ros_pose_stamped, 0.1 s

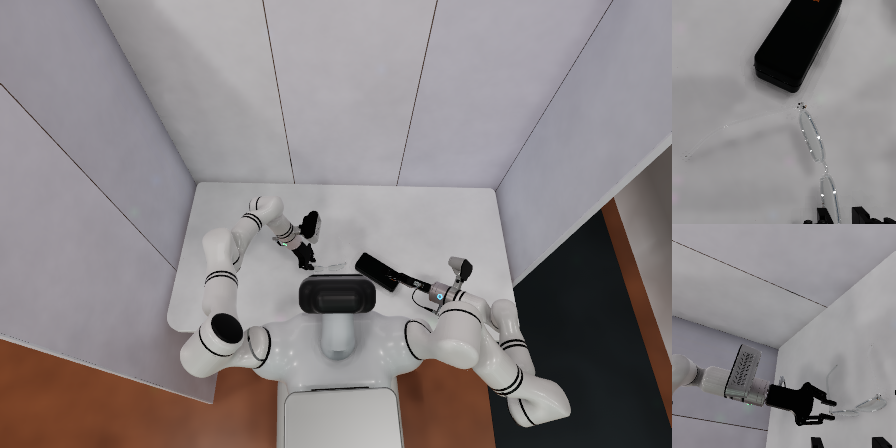R 245 -160 224, 53 76 -38, 6 -48 -88, 44. L 358 73 61, -15 -34 -93, -98 18 9, 23. Camera -183 6 1336, 48 -2 -88, -5 -100 -1
right_pose: {position: {x: 0.2448, y: -0.1595, z: 0.2240}, orientation: {x: -0.821, y: 0.115, z: -0.255, w: 0.497}}
right_gripper: {position: 0.0441}
left_pose: {position: {x: 0.3578, y: 0.0726, z: 0.0608}, orientation: {x: 0.635, y: -0.750, z: 0.082, w: 0.167}}
left_gripper: {position: 0.0235}

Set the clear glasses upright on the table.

right_pose: {position: {x: 0.2451, y: -0.1598, z: 0.2237}, orientation: {x: -0.821, y: 0.115, z: -0.255, w: 0.497}}
right_gripper: {position: 0.0443}
left_pose: {position: {x: 0.3634, y: 0.0897, z: 0.0942}, orientation: {x: 0.636, y: -0.749, z: 0.081, w: 0.166}}
left_gripper: {position: 0.0238}
